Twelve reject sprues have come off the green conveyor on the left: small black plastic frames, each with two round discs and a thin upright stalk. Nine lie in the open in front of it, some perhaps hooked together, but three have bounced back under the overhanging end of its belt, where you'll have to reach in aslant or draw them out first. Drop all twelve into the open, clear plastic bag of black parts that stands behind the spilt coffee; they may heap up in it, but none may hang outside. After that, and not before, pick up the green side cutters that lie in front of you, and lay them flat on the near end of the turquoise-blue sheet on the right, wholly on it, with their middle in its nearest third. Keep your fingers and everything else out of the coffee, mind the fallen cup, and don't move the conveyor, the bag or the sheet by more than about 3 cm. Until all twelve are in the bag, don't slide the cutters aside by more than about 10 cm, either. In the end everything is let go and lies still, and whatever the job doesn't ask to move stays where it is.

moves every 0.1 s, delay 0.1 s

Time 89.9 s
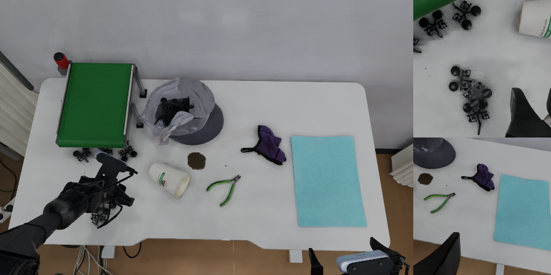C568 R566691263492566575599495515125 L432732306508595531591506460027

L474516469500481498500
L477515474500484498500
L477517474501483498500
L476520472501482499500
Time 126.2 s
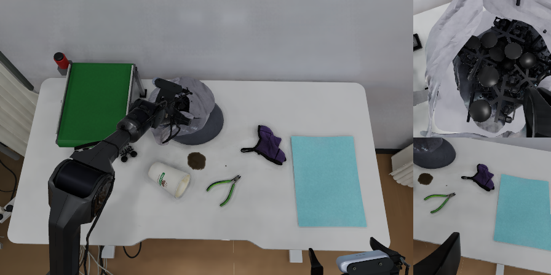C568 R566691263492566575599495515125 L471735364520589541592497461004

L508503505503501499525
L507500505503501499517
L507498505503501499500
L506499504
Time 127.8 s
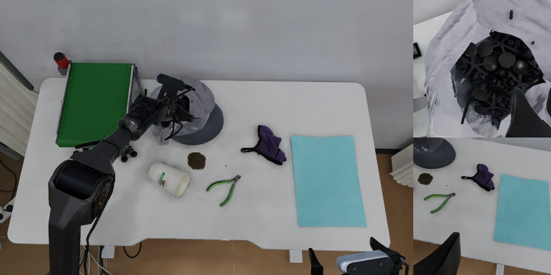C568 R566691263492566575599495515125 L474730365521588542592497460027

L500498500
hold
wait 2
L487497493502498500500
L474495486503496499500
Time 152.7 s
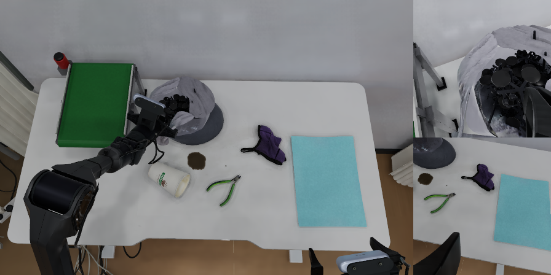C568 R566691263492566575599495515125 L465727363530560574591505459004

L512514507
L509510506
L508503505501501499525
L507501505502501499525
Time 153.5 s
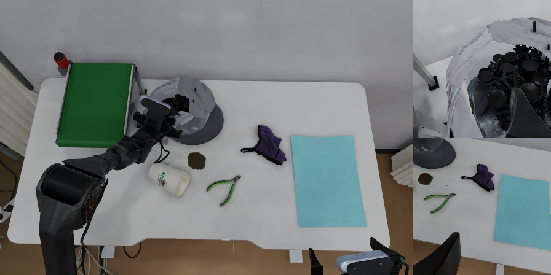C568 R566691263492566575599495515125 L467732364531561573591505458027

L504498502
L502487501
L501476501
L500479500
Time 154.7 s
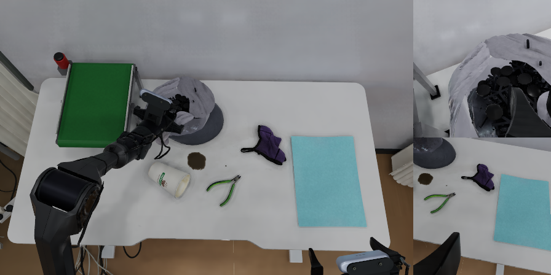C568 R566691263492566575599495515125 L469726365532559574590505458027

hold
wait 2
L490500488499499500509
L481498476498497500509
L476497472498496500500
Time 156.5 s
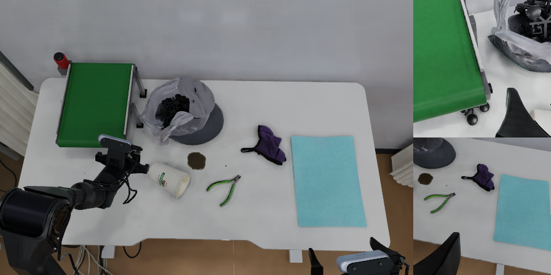C568 R566691263492566575599495515125 L441734336519565574597502474035

L473530483499492500500
L474533485499492500500
L476532487499492499500
L478535491499492499500
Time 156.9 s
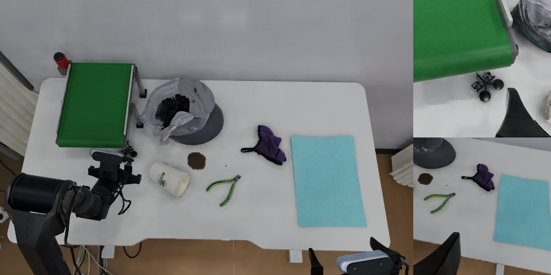C568 R566691263492566575599495515125 L433744330513566574598502481035

L480537494499493499500
L482536497499494499500
L487523500500495500500
L492518506501497500500
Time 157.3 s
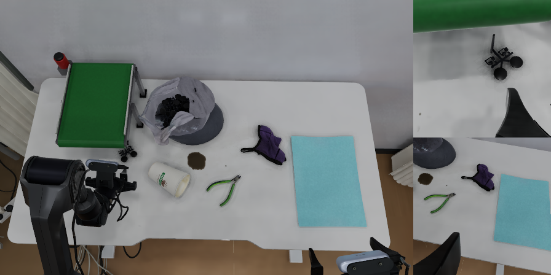C568 R566691263492566575599495515125 L427756327508569572599501488035

L495517508
L495518508
L495516507
L495513506502498500500
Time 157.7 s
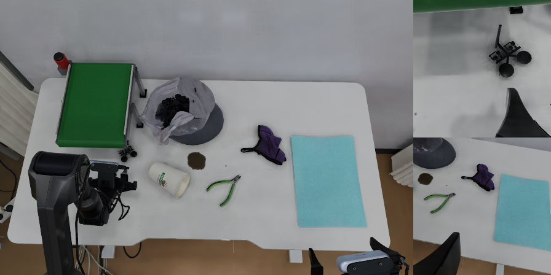C568 R566691263492566575599495515125 L426761329507569572599501489035

L496511506
L496510505
L495509505
L495509505501498500500
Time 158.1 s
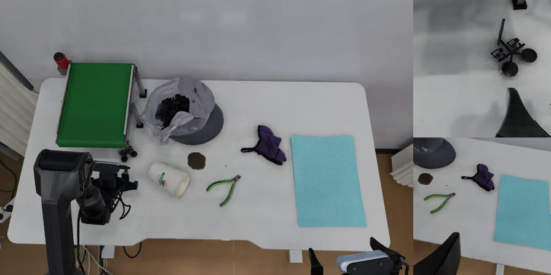C568 R566691263492566575599495515125 L426765330507569572599501490035

L495508504
L496506503
L497504502
L496502502
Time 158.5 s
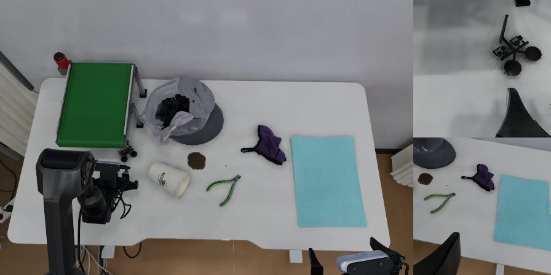C568 R566691263492566575599495515125 L426767330507569572600501490035

L496501502
L497501502
L497501502
L497501501
L498501501
hold
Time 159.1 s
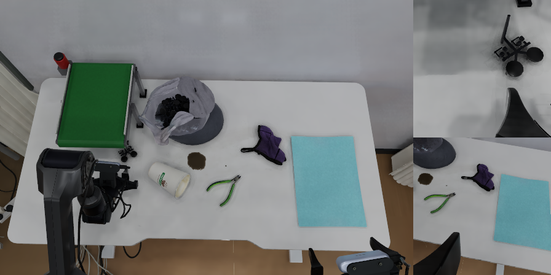C568 R566691263492566575599495515125 L425767331506568573600501491035

hold
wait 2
L499501503
L499501506501499500500
L499502507501499499500
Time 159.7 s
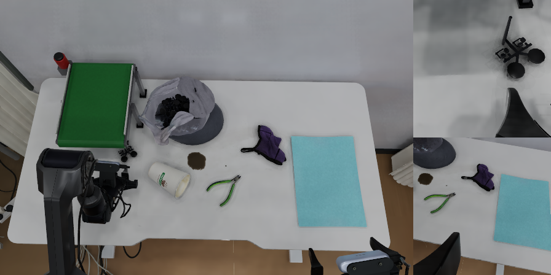C568 R566691263492566575599495515125 L425767332506568574600501491035

L500502507501500499500
L499502507501500500500
L500503507501500500500
L500503508501500500500
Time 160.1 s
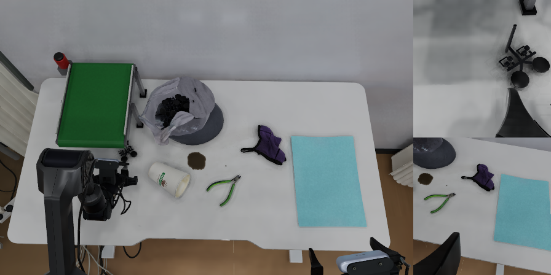C568 R566691263492566575599495515125 L425767335506566575600500492035

L501503508
L501502508501501500500
L500503507501501500500
L500504506
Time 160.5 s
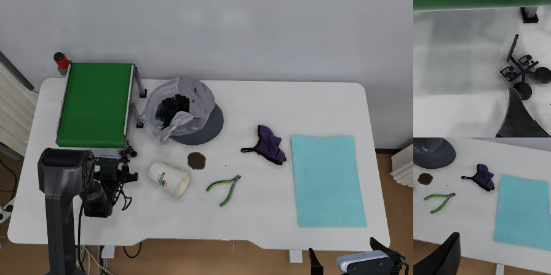C568 R566691263492566575599495515125 L425768338506564577600500493035

L500504506501500500500
L502503505
L502505504
L502506504
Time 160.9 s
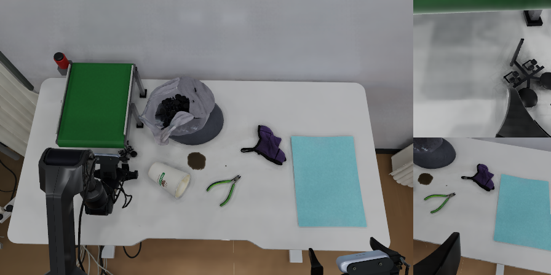C568 R566691263492566575599495515125 L424769340505562578600500493035

L502508504
L502509504
L502508504
L502509504
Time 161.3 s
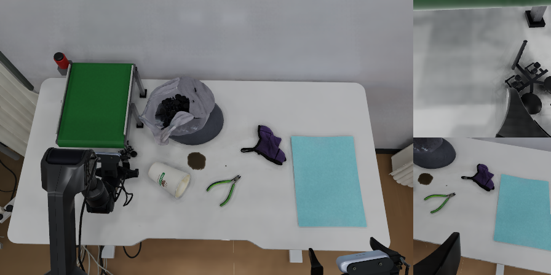C568 R566691263492566575599495515125 L424770342505561579600500493035

L502509502
L501510500
L501511499
L502511499
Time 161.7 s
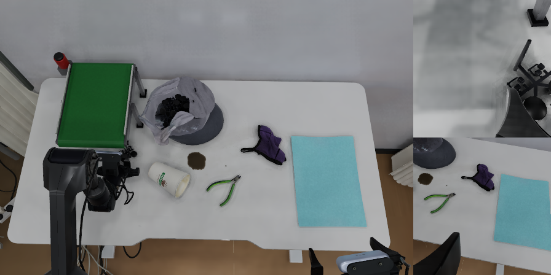C568 R566691263492566575599495515125 L424773343505561579600500493035

L501508499
L501505498
L501503498
L501502498
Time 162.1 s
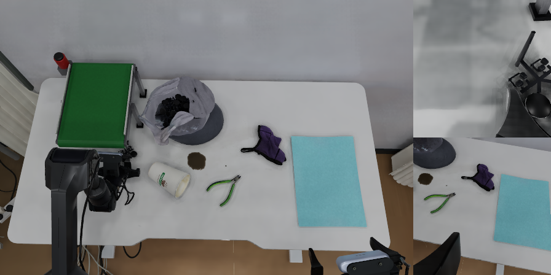C568 R566691263492566575599495515125 L424775343505562578600500493035

L501502499
L501502499
L501502499
L501501499
hold
L501500499500501500464
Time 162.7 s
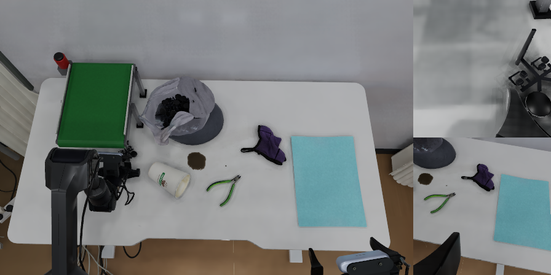C568 R566691263492566575599495515125 L424775343505563578600500493035

L501500500500501500464
L501500500501501500479
L500500500501500500479
L500500500501500500479
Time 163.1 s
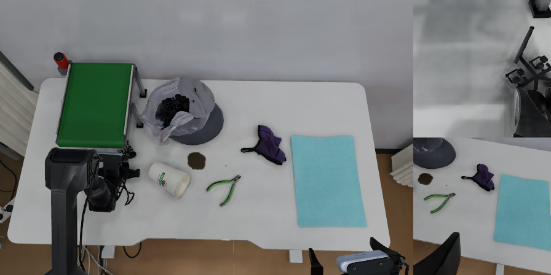C568 R566691263492566575599495515125 L425775343506563578600500493021

L501496491499501500490
L502493481497501500490
L501490473495501500490
L500487468494501500490
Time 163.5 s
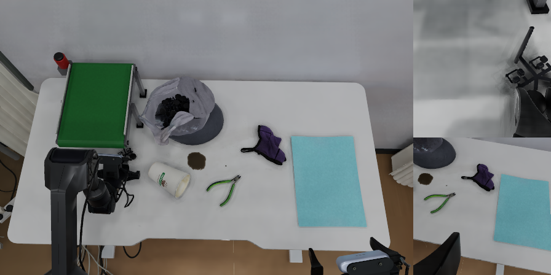C568 R566691263492566575599495515125 L425775340506564576600500492021

L500481467494501500490
L500477467495501501490
L500467472493500501490
L500459478490500501490
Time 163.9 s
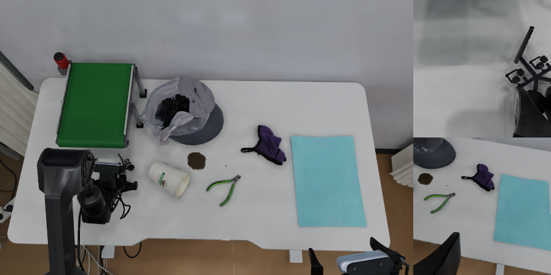C568 R566691263492566575599495515125 L425769329507570571600499491021

L499470486491500501490
L500487490494500501490
L500498492496500500490
L500500494
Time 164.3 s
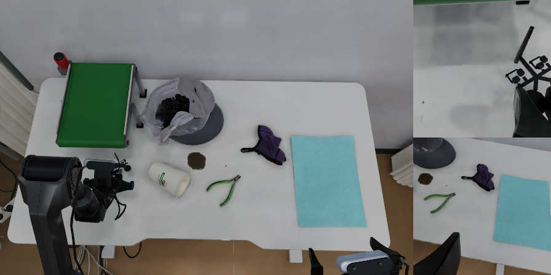C568 R566691263492566575599495515125 L424760327506575566600500491021

L500499495
L500499495
L500499496
L500500498
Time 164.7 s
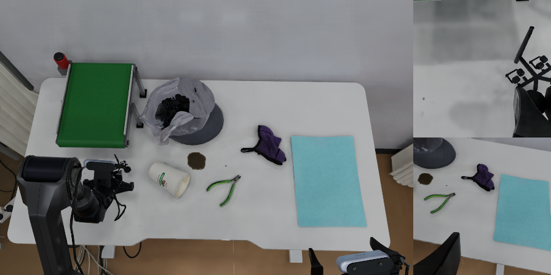C568 R566691263492566575599495515125 L424760326506576565600500491021

hold
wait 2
L504479497501501500490
L508458494501503500490
L515447500501505500490
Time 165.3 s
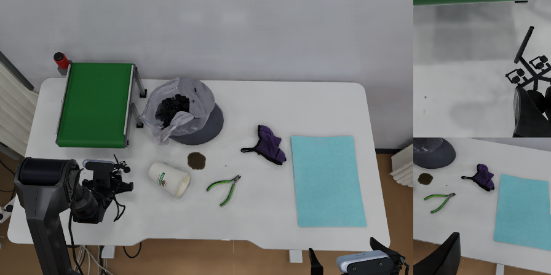C568 R566691263492566575599495515125 L424756325506575565600500491021

L521446507501506500490
L527453518500507500490
L529458529500507500490
L529467537501506500490
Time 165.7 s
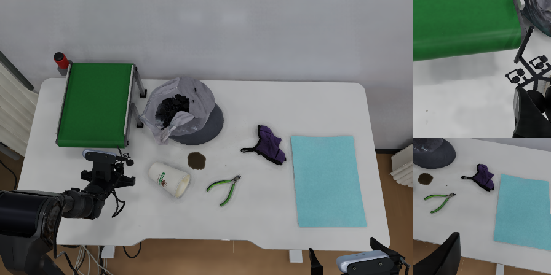C568 R566691263492566575599495515125 L432739327511575565599500483021

L527475538501505500490
L524481535501504499490
L524485535502504499490
L526489536502504499490
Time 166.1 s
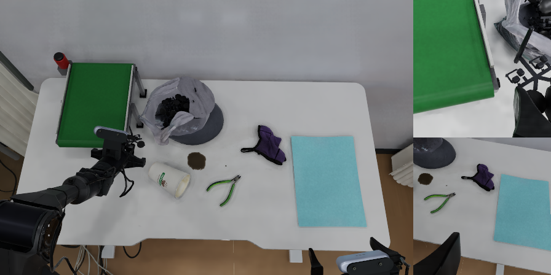C568 R566691263492566575599495515125 L440730338516574565597499477021

L526492536501504499490
L527495536501504500490
L527497537501504500490
L528498536501504500490
